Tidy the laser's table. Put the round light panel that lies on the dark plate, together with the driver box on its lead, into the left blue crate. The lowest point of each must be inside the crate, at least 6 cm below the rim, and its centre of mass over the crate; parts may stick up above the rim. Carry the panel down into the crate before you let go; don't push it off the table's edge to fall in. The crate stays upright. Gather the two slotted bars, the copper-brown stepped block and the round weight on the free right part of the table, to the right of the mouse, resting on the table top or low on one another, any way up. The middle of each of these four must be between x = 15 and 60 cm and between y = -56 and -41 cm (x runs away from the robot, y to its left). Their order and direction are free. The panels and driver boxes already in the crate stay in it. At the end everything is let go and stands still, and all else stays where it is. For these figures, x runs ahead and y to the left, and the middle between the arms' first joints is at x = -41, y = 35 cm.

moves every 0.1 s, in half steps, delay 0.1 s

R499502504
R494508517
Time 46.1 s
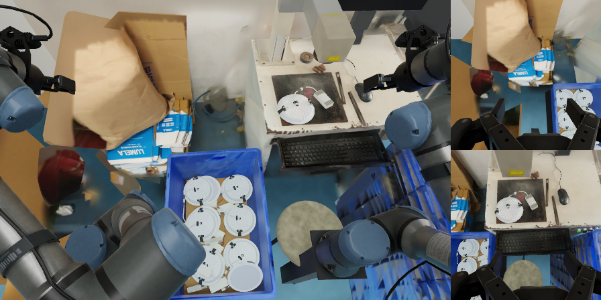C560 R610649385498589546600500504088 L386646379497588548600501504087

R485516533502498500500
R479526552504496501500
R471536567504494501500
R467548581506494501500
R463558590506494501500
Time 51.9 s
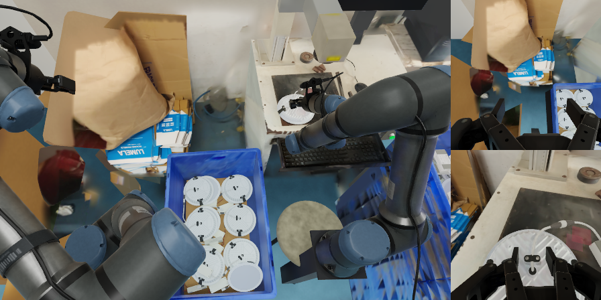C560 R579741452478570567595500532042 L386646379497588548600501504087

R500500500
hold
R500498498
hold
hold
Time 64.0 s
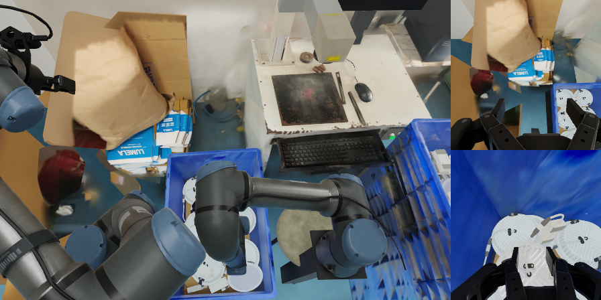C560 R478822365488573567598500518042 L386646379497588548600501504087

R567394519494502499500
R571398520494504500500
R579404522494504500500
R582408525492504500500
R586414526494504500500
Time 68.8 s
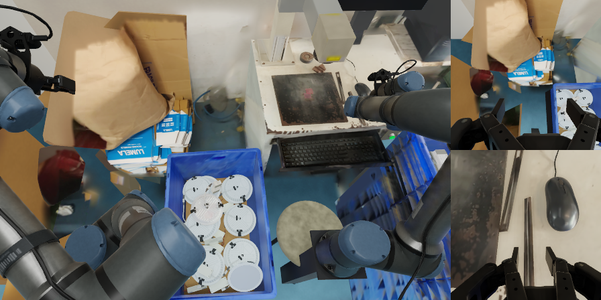C560 R653742446495591542599500513042 L386646379497588548600501504087

hold
R499510506500498502492
R495520513500498500492
R493526519500498500492
R491526518
R495524513
R497524505
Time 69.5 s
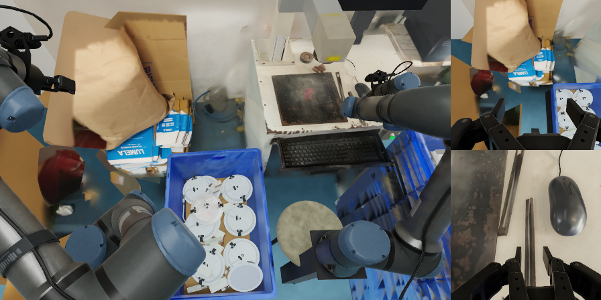C560 R652747449494591541599500514034 L386646379497588548600501504087

R500514502
R500508500
R498502500500500500466
R498502500500500500466
R498500500500500500467
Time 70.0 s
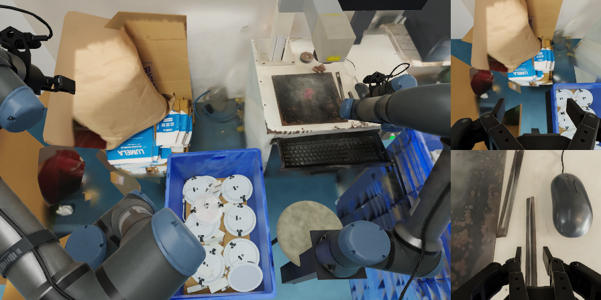C560 R652749449494591542599500514026 L386646379497588548600501504087

R498500500500500500482
R498500500500500500484
R500500500500500500484
R500500498500500500484
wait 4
R500470500
R500440500
R523430506500506500490
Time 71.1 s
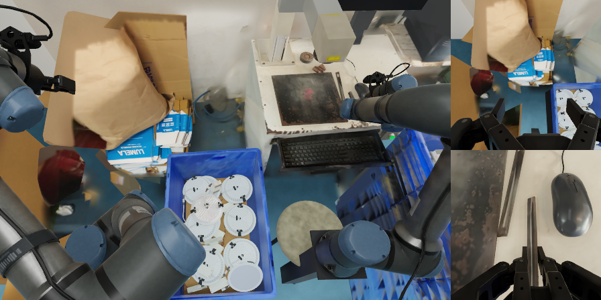C560 R651747449494591541599500514017 L386646379497588548600501504087

R547442510502514500490
R567454513502518500490
R565452512502518500490
R543468511500510500490
R519482505
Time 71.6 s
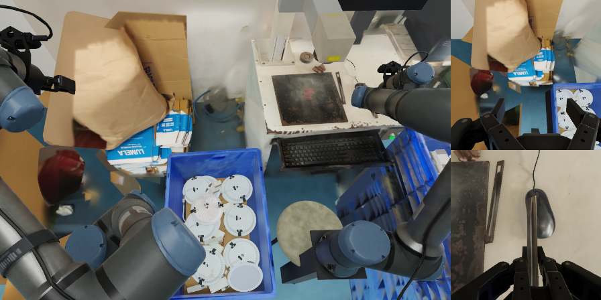C560 R662736451498591542600501504017 L386646379497588548600501504087

R501494502
R502496500
R502496500
R502496500
R502496500
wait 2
R515500508
R552506523
R603516540
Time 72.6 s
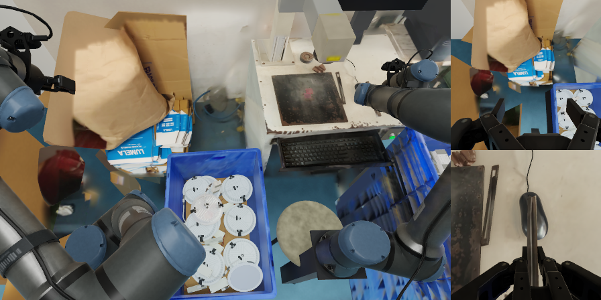C560 R665734452499591542600500503017 L386646379497588548600501504087

R651528548
R685536544
R698542531
R690544515
R658538502
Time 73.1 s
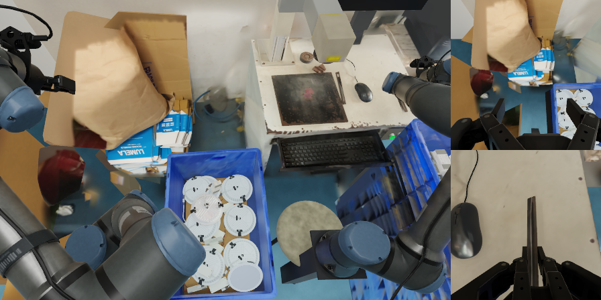C560 R702740461499591542600500503017 L386646379497588548600501504087

R604530497
R546518497
R509510498
R499506498
R498506500
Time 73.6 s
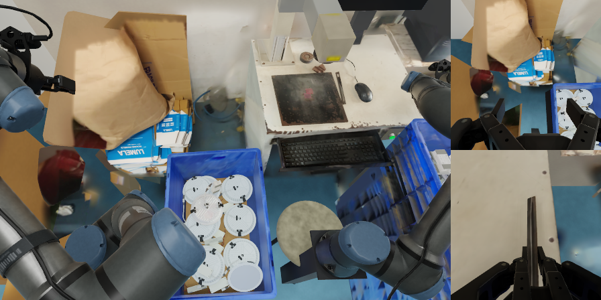C560 R719744461499591542600500503017 L386646379497588548600501504087

R498506500
R498504500
R498504500
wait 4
R500512500
R500524500
R500528500
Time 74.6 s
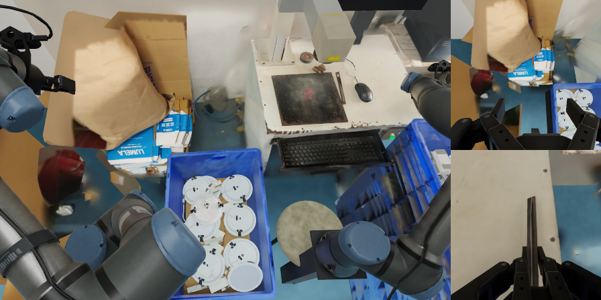C560 R719746461498591542600500503017 L386646379497588548600501504087

R500518500
R500510500
R500506500500500498518
R500504500500500498518
R500502500500500500518
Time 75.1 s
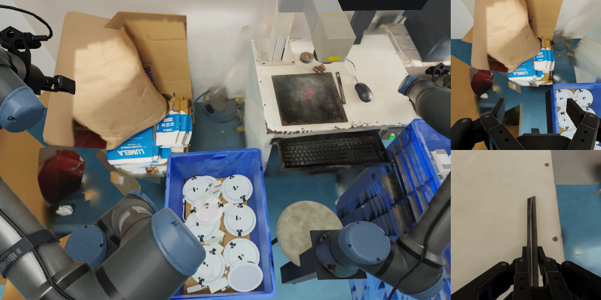C560 R719749461499591542600500503020 L386646379497588548600501504087

R500498500500500500511
hold
hold
hold
hold
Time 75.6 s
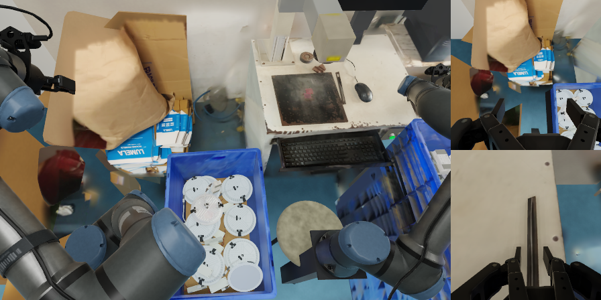C560 R719749461499591542600500503035 L386646379497588548600501504087

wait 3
R500464500
R500430500
R477422509516504500500
R456442518531506501500
R438458524541508502500
R438456524541506500500
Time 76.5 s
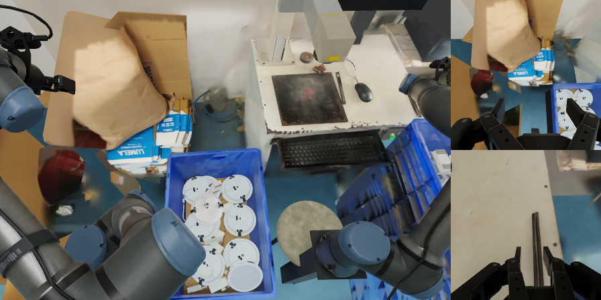C560 R715737463500585553600500500035 L386646379497588548600501504087

R459474515525504500500
R482490506510502500500
hold
hold
hold
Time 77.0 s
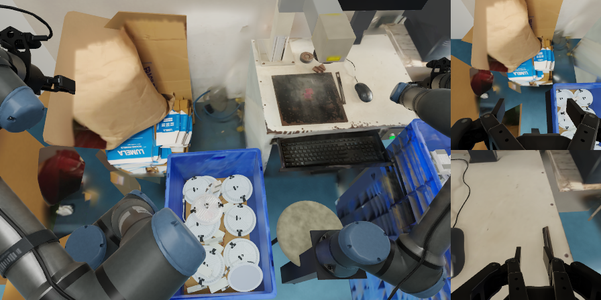C560 R708732465502577564600500497035 L386646379497588548600501504087

hold
R471506516
R396520552498500500500
R297536594
R221544610
R309528570
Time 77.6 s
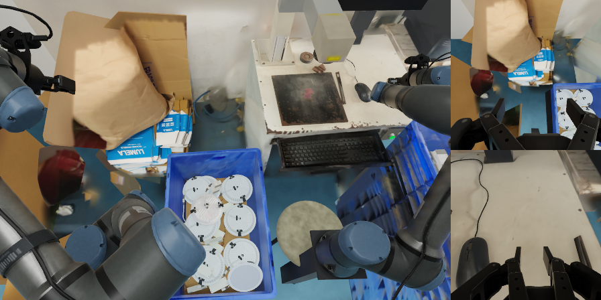C560 R685737476502577564600500497035 L386646379497588548600501504087

R307526553
R317520539
R305522536
R414508514
R481500503
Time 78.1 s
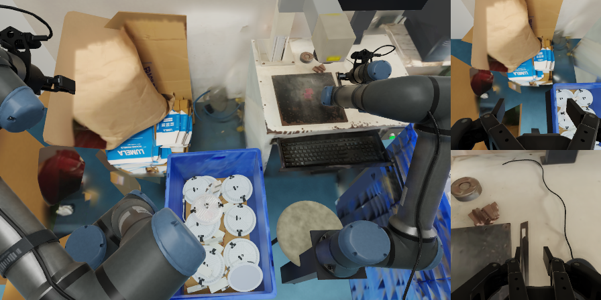C560 R642742487502577563600500497035 L386646379497588548600501504087

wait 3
R501510502
R501522502
R501534504
R500528502502500500500
R500524502
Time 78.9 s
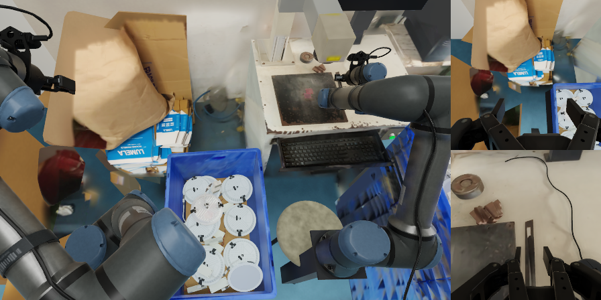C560 R641745488502577564600500497035 L386646379497588548600501504087

R500524500
R500522498
R500512498
R500504500500500500466
R500504500498500500466
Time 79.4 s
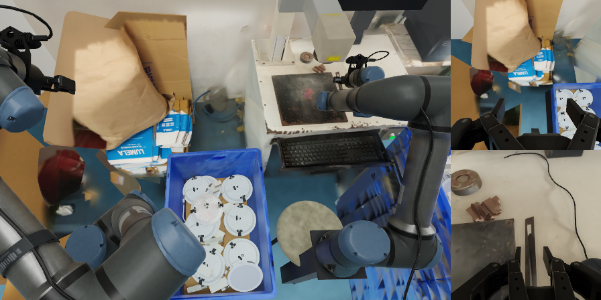C560 R641749488502576565600500497035 L386646379497588548600501504087

R500504500498500500466
R500504500498500500481
R500500500500498500493
R500500500500498500494
R500500500500500500494
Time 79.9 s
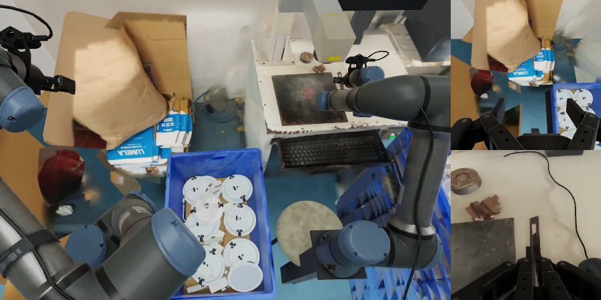C560 R641749488502577564600500498007 L386646379497588548600501504087

hold
hold
hold
hold
R498470500
R500440500
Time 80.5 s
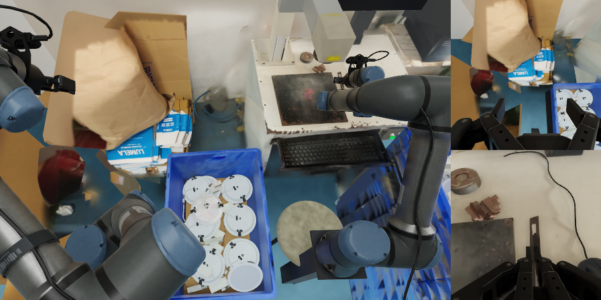C560 R641749488502577564600500497007 L386646379497588548600501504087

R530424503502496500494
R560432507502494500494
R586438509502492500494
R586438509500494500494
R556460506
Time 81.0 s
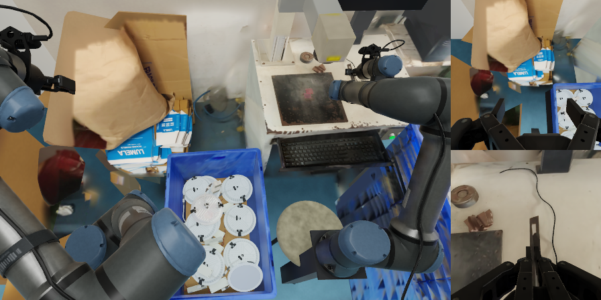C560 R651736489499577564600500501007 L386646379497588548600501504087

R524478502
R500494500
R500494500
R500494500
R500494500
R500496500
hold
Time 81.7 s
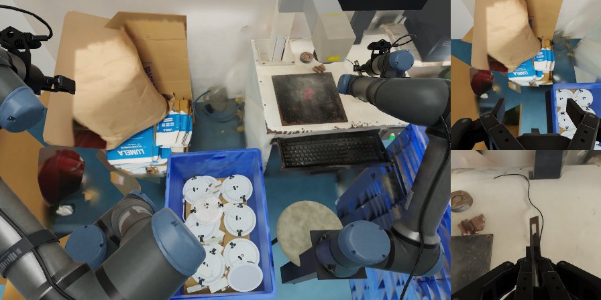C560 R656732489498577564600500502007 L386646379497588548600501504087

hold
R523504508
R579516524
R656536537
R716556535
R736562520
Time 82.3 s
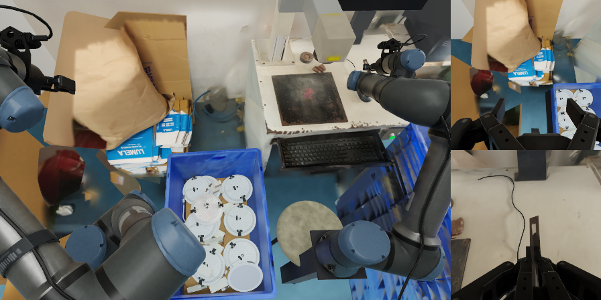C560 R673735494499576564600500502007 L386646379497588548600501504087

R714558502
R648544492
R572524493
R517512496
R500508498
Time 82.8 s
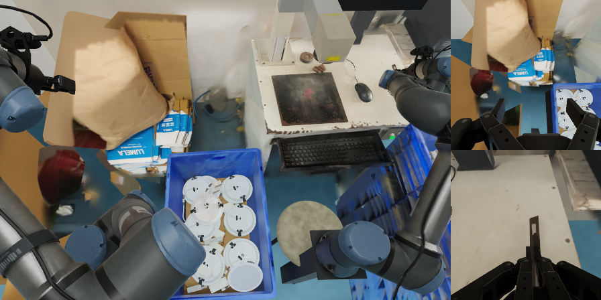C560 R708743495499576564600500502007 L386646379497588548600501504087

R500506498
R500506500
R500506500
R500506500
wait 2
R502512500
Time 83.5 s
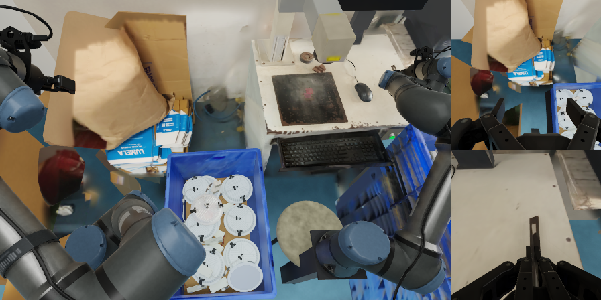C560 R708744495499577564600500502007 L386646379497588548600501504087

R502522500
R502526500
R500518500
R500510500
R500504500500500500518
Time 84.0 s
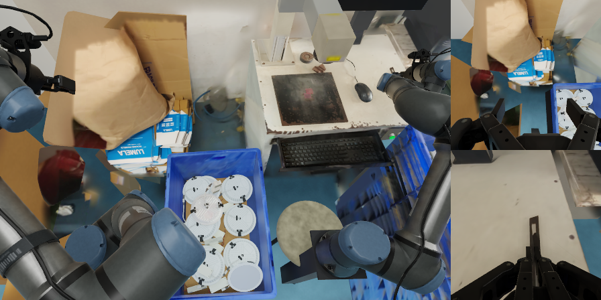C560 R708748495499577564600500502007 L386646379497588548600501504087

R500504498500500500518
R500502498500500500518
R500502498500500500509
hold
hold
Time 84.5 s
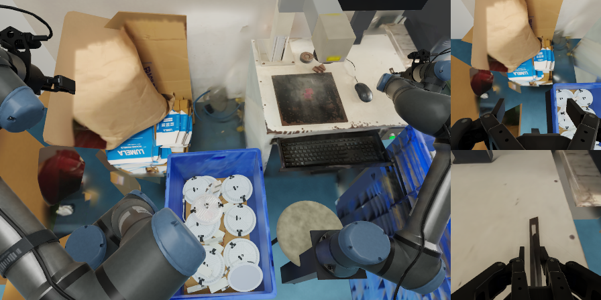C560 R708748495498577564600500502025 L386646379497588548600501504087

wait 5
R500478500
R500456500
R484448504504484501540
R469454507508468502540
R473474508508472502540
R489486503504488501540
R500496502500500500539
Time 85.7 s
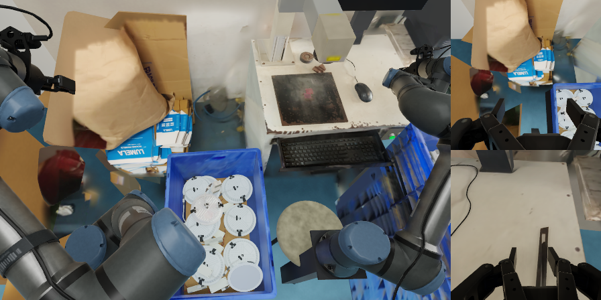C560 R704741495488575565599501516048 L386646379497588548600501504087

R500498500500500500528
R500498500500500500516
R501496502500500500505
hold
hold
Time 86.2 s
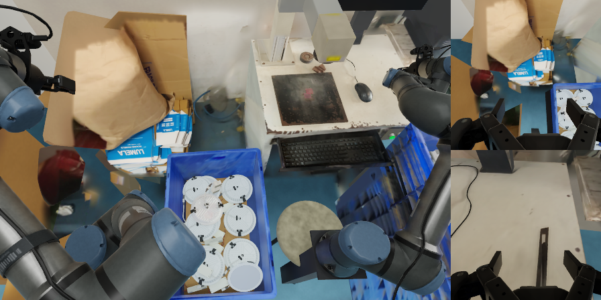C560 R704741496488575565599501517088 L386646379497588548600501504087

hold
hold
R451502516502492500500
R330506552506472501500
R178508584512448503500
R245498562510458502500
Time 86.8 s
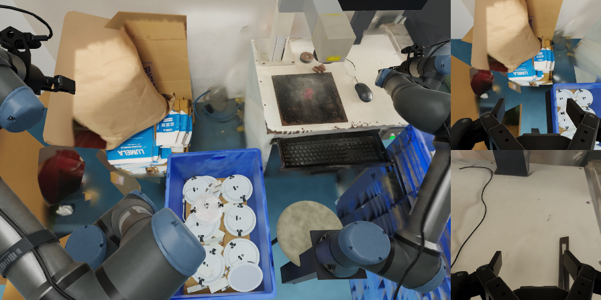C560 R687742501481573565596501526088 L386646379497588548600501504087

R217498543512454503500
R217496520512454503500
R249498515510460502500
R360494500505478503500
R451494500502492500500
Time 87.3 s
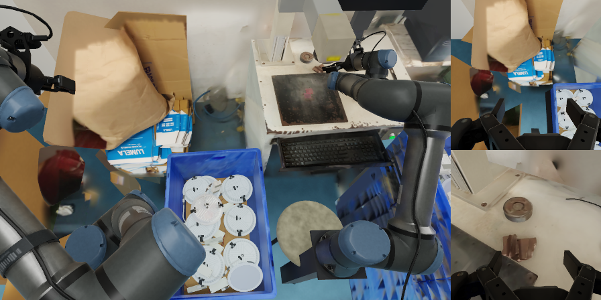C560 R627743509458568560582500557088 L386646379497588548600501504087

R461494500502494500500
R498494501
R500494500
R500496500
R500496502
R500496502
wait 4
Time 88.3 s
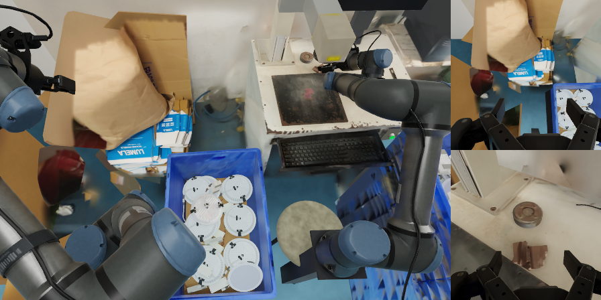C560 R621742509456567560580500559088 L386646379497588548600501504087

R495510505500504500500
R489520510500508500500
R486528513500510500500
R489532510498508500500
R489530510498508500500
R492524508500506500500
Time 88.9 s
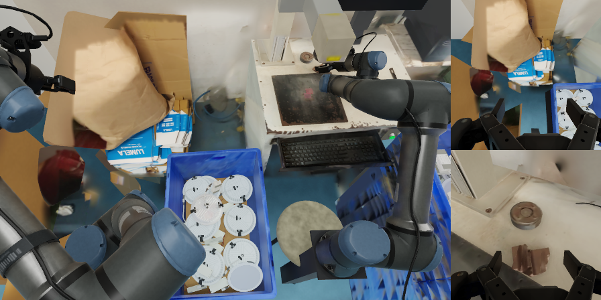C560 R619745511459567562584500555088 L386646379497588548600501504087

R495522505
R498522500
R498516500
R498512500
R500508500498500501460
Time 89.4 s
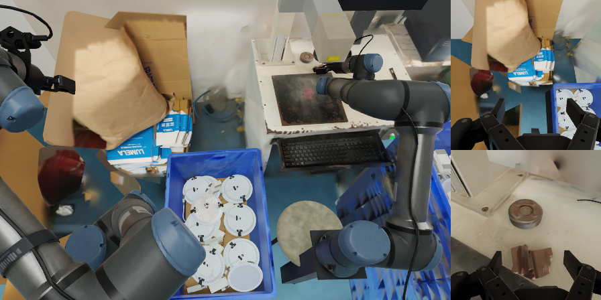C560 R618748512461566564585499553088 L386646379497588548600501504087

R500508498498500501460
R500508498498500500460
R500508498500500500460
R500508498498500500460
R501512496498500500460
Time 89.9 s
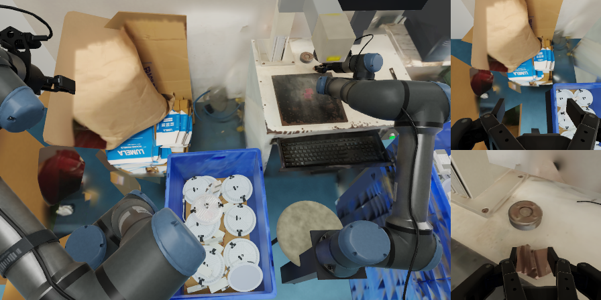C560 R618747512460566564585499553046 L386646379497588548600501504087

R501512496498500500460
R501512496498500500460
R501512496496502501460
R501512496
R501514496
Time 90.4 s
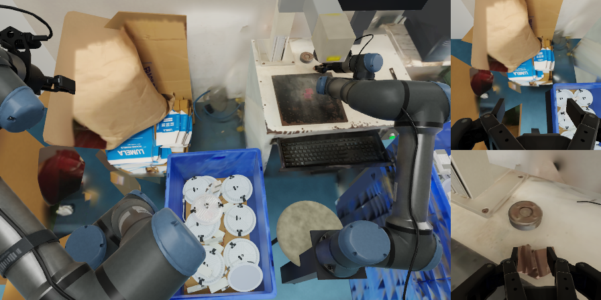C560 R618747512461566564585500553044 L386646379497588548600501504087

R501512496
R501512496
R501500496
R501488496
R516480500498516500490
R532472506500532500490
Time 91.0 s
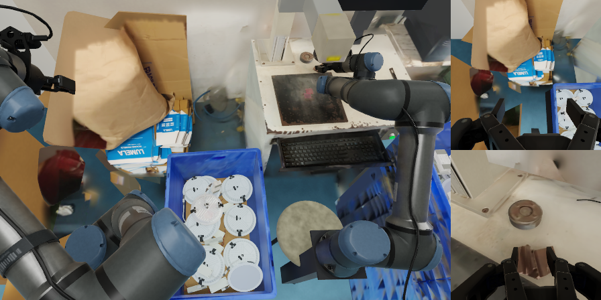C560 R619747512461567563586500552043 L386646379497588548600501504087

R527480507502528500490
R510488502500512500490
R498496500
hold
hold
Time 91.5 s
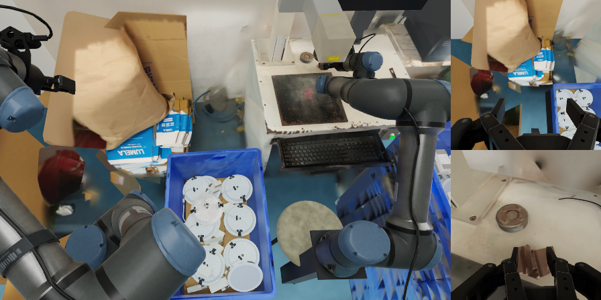C560 R623744513470567568592500540043 L386646379497588548600501504087

R515498508
R553498526502506500490
R614500547502512500490
R669508557500518500490
R709508556498520500490
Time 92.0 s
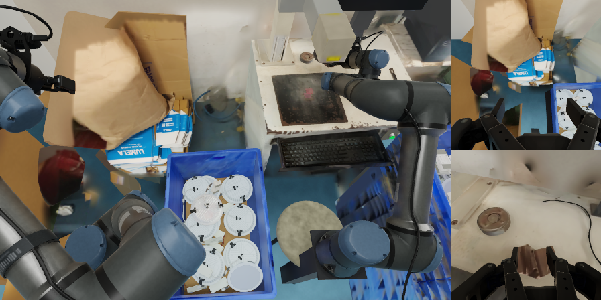C560 R635743518473566570593500536043 L386646379497588548600501504087

R728510543498522500490
R728508526500522500490
R710508509500520500490
R670508497500516502490
R609506492498512501490
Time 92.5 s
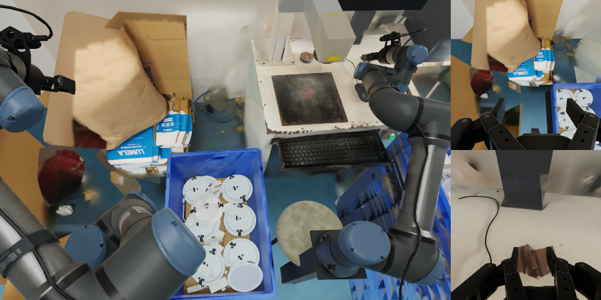C560 R684743526485567573598500520043 L386646379497588548600501504087

R549508494
R513506499
R502506499
R502506499
R502508499
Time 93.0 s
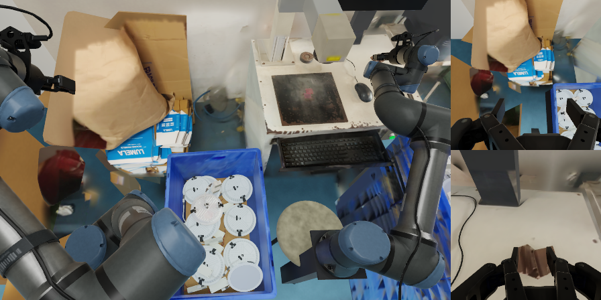C560 R693744525488567573599500516043 L386646379497588548600501504087

hold
R502504499
R500504498
hold
hold
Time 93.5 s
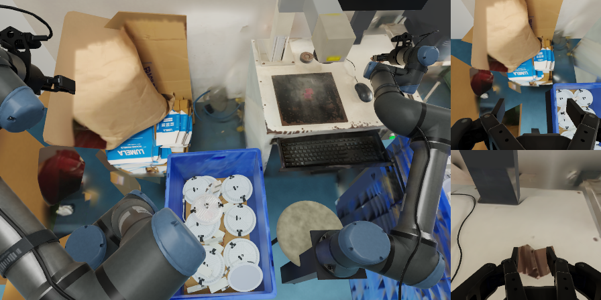C560 R694744525488567573599500516043 L386646379497588548600501504087

hold
R500512500
R500522500
R500528500
R500518500
R500512500
R500510500500498500514
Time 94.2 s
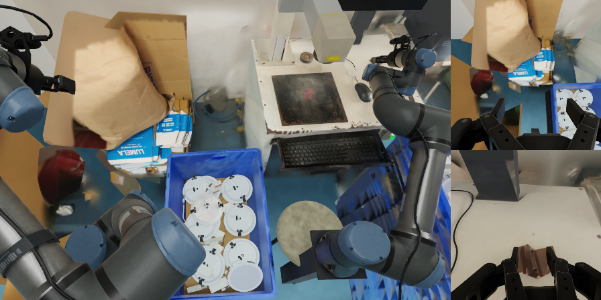C560 R694747525488567573599500516043 L386646379497588548600501504087

R500510500500498500514
R499510498500500500514
R499508498498500500510
R500506498
R499506498
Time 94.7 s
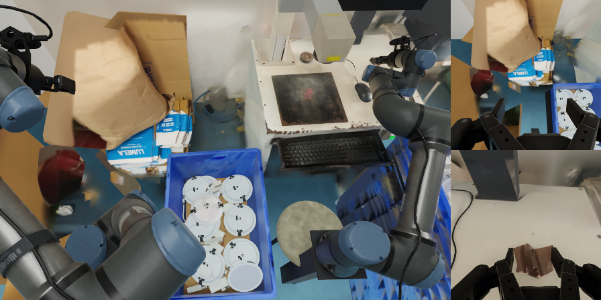C560 R694748525488567574599500517057 L386646379497588548600501504087

R498506500
R498506500
R498506500
R499506498
R499506498
R498484500
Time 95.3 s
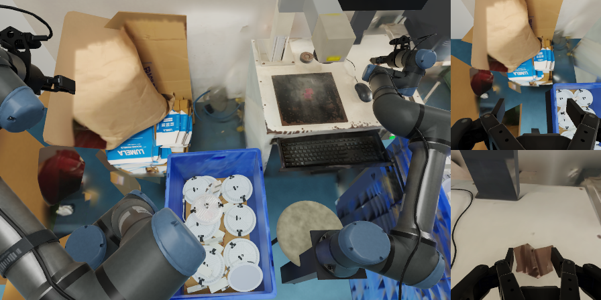C560 R694748525488567573599500517057 L386646379497588548600501504087

R498462500
R484452500503484503531
R467454502507468504531
R472474503507472504530
R487494501502488500519
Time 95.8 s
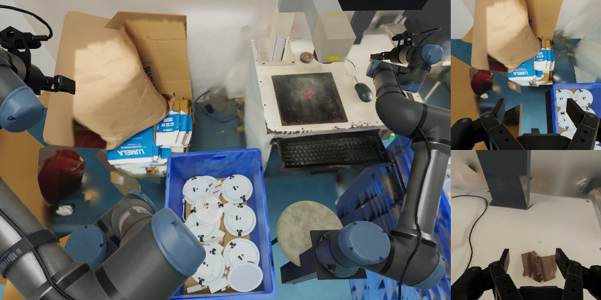C560 R690741525478565573596501528074 L386646379497588548600501504087

R500502500500500500508
hold
R500496500
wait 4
R450500512502492500500
R322504536506474501500
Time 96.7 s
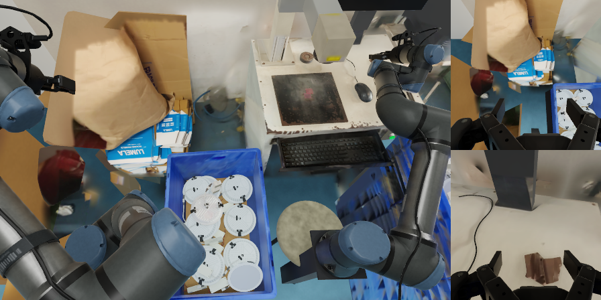C560 R689741525476565573595501530087 L386646379497588548600501504087

R168508551509452504500
R236506535507462504500
R214504513507458504500
R214504490507458504500
R249504489507464504500
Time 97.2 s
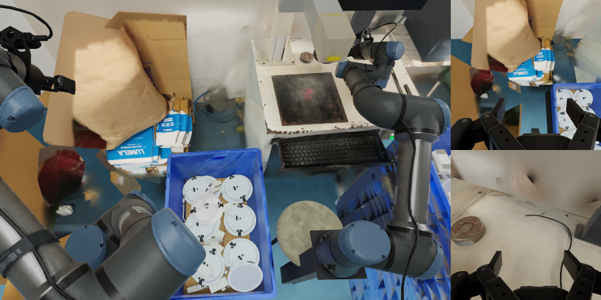C560 R632742532454560566583501556087 L386646379497588548600501504087

R359500485504480501500
R452500494502492500500
R460502494500494500500
hold
R500504500
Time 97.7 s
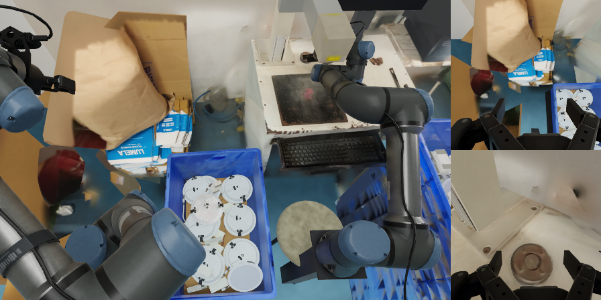C560 R604742530445557560574500568087 L386646379497588548600501504087

hold
hold
R497512505
R492522508
R489532512
R487536511
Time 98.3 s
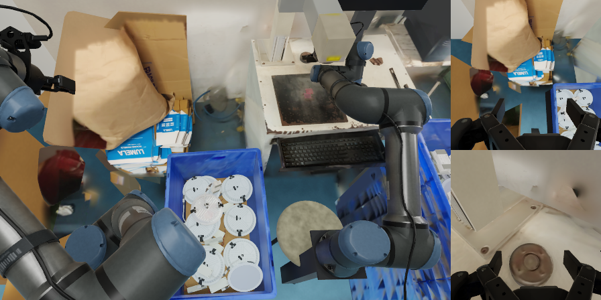C560 R604744531445557560574500567087 L386646379497588548600501504087

R490528508
R495522503
R498518500
R500516500
R500510500
